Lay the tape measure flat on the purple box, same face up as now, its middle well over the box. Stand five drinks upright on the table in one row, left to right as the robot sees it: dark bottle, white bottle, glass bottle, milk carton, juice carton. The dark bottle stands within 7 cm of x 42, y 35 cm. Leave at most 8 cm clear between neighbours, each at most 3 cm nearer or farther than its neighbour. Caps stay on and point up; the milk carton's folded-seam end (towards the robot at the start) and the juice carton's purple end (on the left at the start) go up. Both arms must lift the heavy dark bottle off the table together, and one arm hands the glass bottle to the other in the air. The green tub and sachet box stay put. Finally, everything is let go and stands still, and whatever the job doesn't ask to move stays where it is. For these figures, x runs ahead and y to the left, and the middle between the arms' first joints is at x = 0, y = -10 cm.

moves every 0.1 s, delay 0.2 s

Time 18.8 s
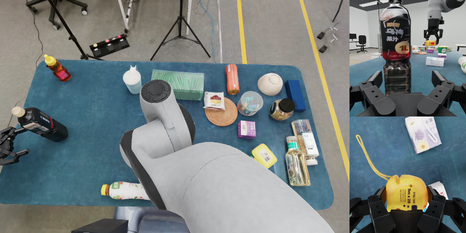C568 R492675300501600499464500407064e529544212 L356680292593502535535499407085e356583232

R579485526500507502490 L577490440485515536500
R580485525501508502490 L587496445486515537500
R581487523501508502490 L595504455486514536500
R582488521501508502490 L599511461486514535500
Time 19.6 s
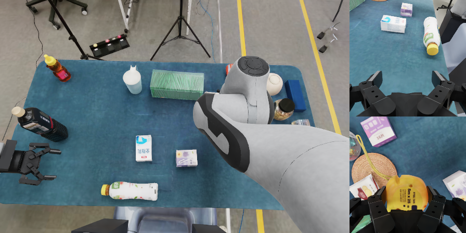C568 R547669311502600499447500415064e541543212 L396681269578563498508486401085e396546218

R575516506501508502490 L584495461491510528500
R569524507501507502490 L579490459493509527500
R544534511501505502490 L574484458495507525500
R524542515502503501490 L571480459497505523500
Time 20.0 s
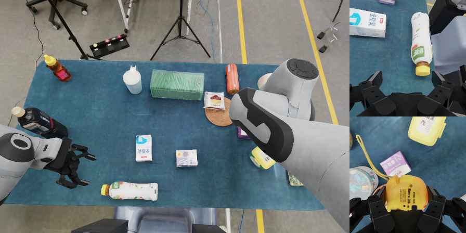C568 R573670308501600498439499420064e545544213 L427681263559578478498474403085e414540205

R507534517 L561486462500503519500
R500523518 L553493464501501516500
R498511518 L529513472502499511500
R498502518503499501490 L508531481502497507500
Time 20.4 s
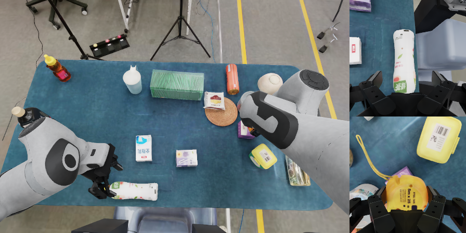C568 R582679306501600497436498423064e547546219 L452675253539586468494467406085e425539187

R499499517504500502490 L492532490502496504500
R499500515503500502490 L487527493501496503500
R499501514503500502490 L489520495500497501500
R499501513503499501490 L491515497501497501500
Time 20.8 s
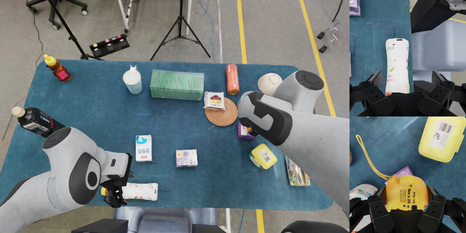C568 R582681307501600497437498423064e547547221 L459678247533589468495468405085e426540181

R499501513503499501490 L491513498502497501500
R499501513503499501490 L491512499502498501500
R499501513503500501490 L491511499502498501500
R499501513503500501490 L491511498502498501500
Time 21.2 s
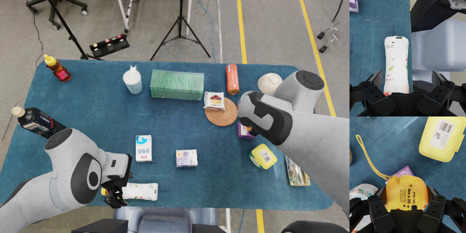C568 R582681308501600497437498423064e547547221 L459679247533589468496467406085e426540183

R499502512 L491511498502498501500
R499502511 L491511498502498501500
R499503510 L491511498502498501500
R499503510 L491511498502498501500
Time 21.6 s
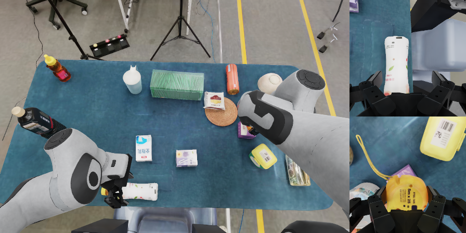C568 R582680308501600498437499423064e547547221 L459679247533589468496467406085e426540183

R499503510 L491511497
R499503510 L493509497
R499503510 L496505498
R500503508 L498502500
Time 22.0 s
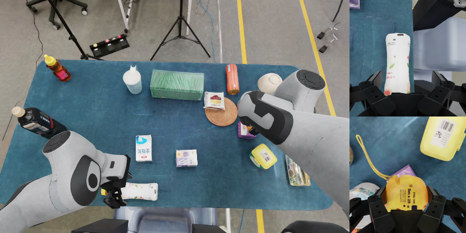C568 R582680309501600498437499423064e547547222 L458681247533589469497469405085e426540184

R501503506 L499501501
R502502503 L499501501
R502501501 L499501501
R502500501 L499501501
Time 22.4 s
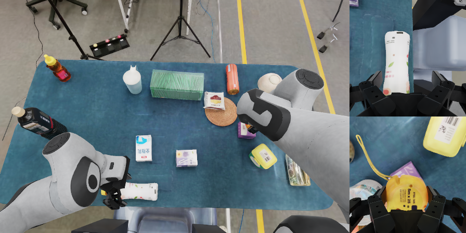C568 R581681311500600499437500423064e546548223 L457682246533589469497468405085e426540184

R502499500 L499501501
R502499500 L499501501
hold
hold
hold
